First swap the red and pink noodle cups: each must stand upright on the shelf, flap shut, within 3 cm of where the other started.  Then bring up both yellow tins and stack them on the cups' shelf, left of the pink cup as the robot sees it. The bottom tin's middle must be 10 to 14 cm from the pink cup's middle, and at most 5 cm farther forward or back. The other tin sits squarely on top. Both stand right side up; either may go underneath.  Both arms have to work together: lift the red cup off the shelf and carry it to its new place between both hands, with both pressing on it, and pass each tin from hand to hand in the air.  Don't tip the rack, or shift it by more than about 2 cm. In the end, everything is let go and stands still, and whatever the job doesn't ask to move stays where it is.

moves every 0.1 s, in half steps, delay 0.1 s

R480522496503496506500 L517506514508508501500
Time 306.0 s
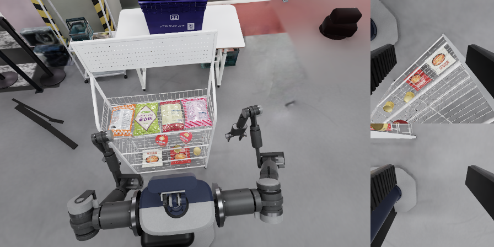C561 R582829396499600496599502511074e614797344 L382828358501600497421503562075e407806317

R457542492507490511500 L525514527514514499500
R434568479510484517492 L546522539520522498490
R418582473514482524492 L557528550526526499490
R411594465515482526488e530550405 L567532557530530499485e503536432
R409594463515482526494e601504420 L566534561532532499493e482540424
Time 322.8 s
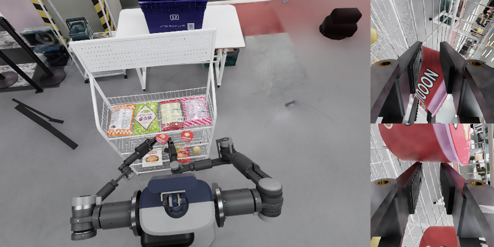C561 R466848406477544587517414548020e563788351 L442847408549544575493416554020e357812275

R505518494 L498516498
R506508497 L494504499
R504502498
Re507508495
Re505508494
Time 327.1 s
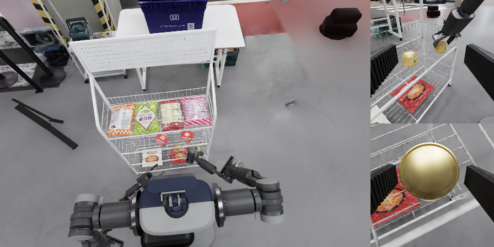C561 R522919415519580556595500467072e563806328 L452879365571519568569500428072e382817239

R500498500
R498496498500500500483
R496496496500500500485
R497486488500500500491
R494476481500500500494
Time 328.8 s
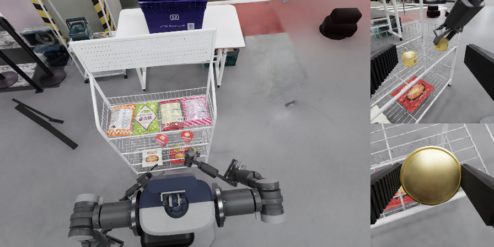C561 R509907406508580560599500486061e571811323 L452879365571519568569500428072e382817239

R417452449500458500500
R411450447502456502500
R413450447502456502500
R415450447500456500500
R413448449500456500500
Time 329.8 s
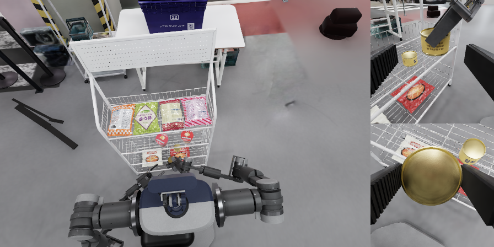C561 R466883378465580548580500560061e578809328 L452879365571519568569500428072e382817239

R464476482500484500500
R483488492502492500500
R494496499
hold
hold
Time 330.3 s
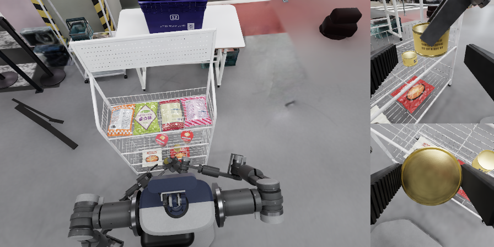C561 R462880376461580546576500565061e576808331 L452879365571519568569500428072e383817240

hold
L518504520
L536508538
L545506547
L548506545
L542504541
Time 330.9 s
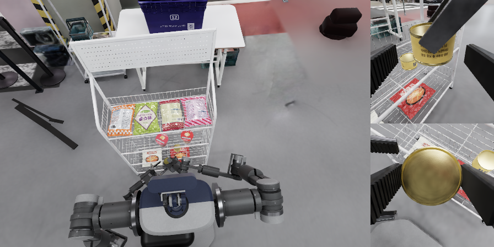C561 R462880376461580546576500565061e576808331 L460881373571520568569500428072e387819246

L535502534
L520502518500500500495
L507498507500500500495
L498500500500500500482
L498500498500500500486
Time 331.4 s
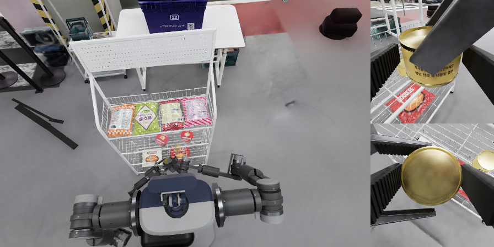C561 R462880376461580546576500565061e576808331 L465882377571519568569500428063e391821252

L500500500500500500492
L500500500500500500493
L500500500500500500494
L500500500500500500494
R502500500500500500515
R502498500500500500515
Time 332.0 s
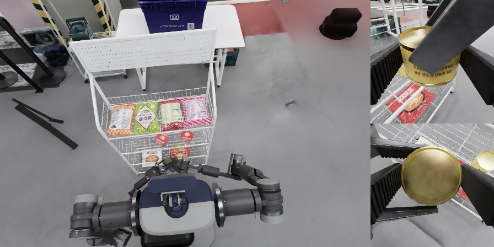C561 R462880376461580546576500565062e577807331 L465882377571519568569500428061e390821252

R514472485500500500512
R527446471500500500505
R551446491 L477498490
R571454517 L454496481500498500490
R563514551502502500500 L428478477500492500490
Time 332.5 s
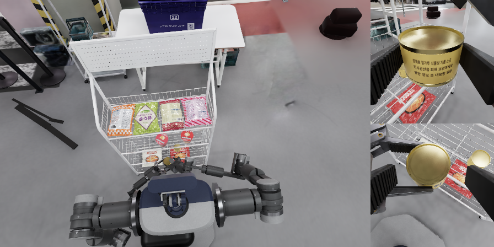C561 R470869373460580545576501565072e583807332 L461880376570519568570501428061e388819248

R541570575504504502500 L417466469500490500504
R534594576504506500500 L432434479500488500500
R531598572504508498500 L449404491500486500500
R526596575502506500500 L465384506502484500500
R524590579500506500500 L474384519500484500490
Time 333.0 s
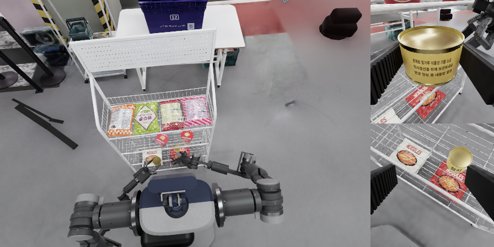C561 R478891393460577550578500562072e589807334 L444861374560519577579500439061e379815236

R523582589500506500500e465496504 L463404548502480500490
R518572594500506500500e453490511 L448430573502476502504
R515556574500506500500 L446458593500476500500
R510542557 L445480601502478500500
R503518530 L454496596502480500500
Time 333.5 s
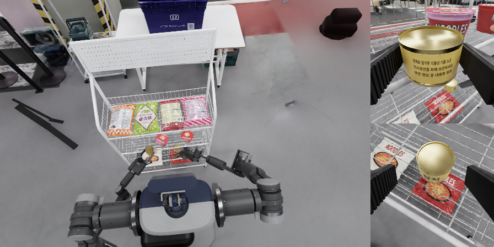C561 R482909413462577552580500559072e581805336 L431847392543520588590501456061e376815238

R501502510 L467504583502482498500
L477504564502488498490
L485502547500492498490
L494500523500496500504
L499498508
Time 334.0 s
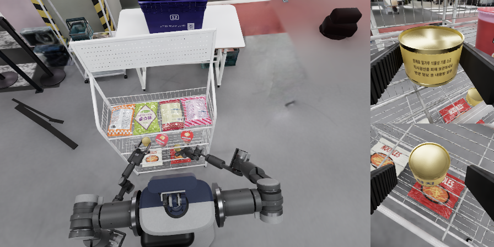C561 R483909414462577552581500559072e579804337 L425848407534520592594500465061e383819248

hold
hold
L500498500500500500490
L500500500500500500504
hold
hold
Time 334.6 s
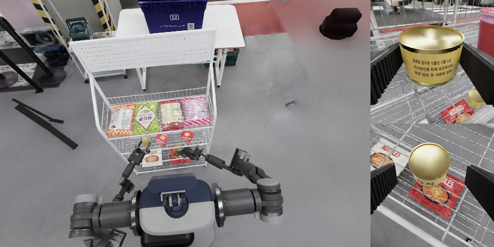C561 R483909414462577552581500559073e578804337 L425849407534520592594500465061e384819248

hold
L500498500500500500490
R491512509 L500510500
R480526520 L500522500500500500504
R477530524 L500526500
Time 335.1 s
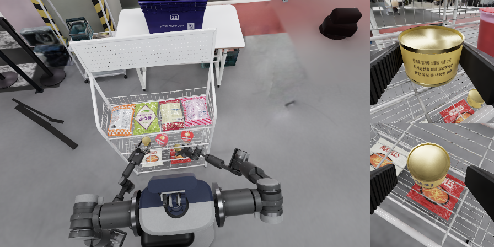C561 R481912416462577552580499559073e573802338 L425850407534519592594500465061e385820248

R478530522 L500524500
R480526520 L500514500
R480522516 L500504502500498500490
R489510509500504502495 L500500500500500500514
R494506495496506504495 L500500498500500500515
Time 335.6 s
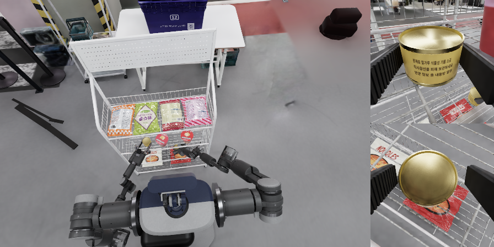C561 R477917422462576553580499560072e557796339 L425853407534519592594500466062e388820247

R499502492496502502482 L490496479500500500512
R502498498500500500485 L484490460500500500505
R509488491502498498491 L479490446
R514474483500500498494e585556473 L478490437
R518476482500498498494e572548469 L481492446
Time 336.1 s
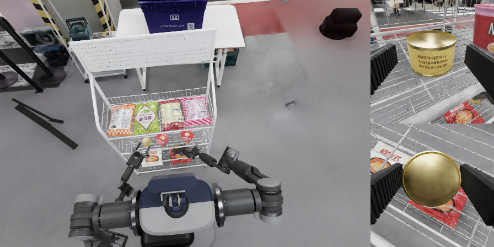C561 R477914419462577552581500559061e561799338 L422849398534518592594500466073e386818241

R518482486500502502494 L484494456
R513494491500500500504 L492498477
R505500494 L497500492
hold
hold
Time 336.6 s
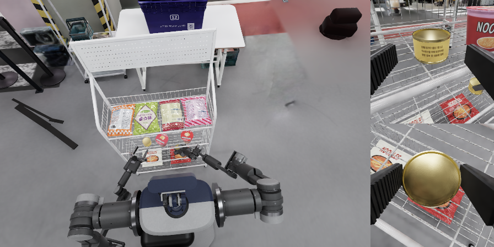C561 R479912418462577552581500559061e571805333 L420848393534518592594500466073e384815233

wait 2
R492486483 L504504476500506500500
R484472464 L509506451500512500500
R474458441500496502500 L519526430498518500500
R468446424502494502500 L531542415498524502500
R465438414502494500500 L549564419498528502500
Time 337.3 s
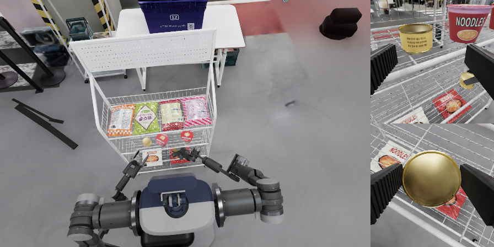C561 R474903407461576551580500560061e575809328 L425851380546518587589500454073e380813229

R459434407500494500500 L563576432498530500500
R457426407500494502500 L577582452500528500500
R457426409500494502500 L584582468500524502500
R462436422 L580568484498520500500
R467446432498496502500 L569556489500518500500
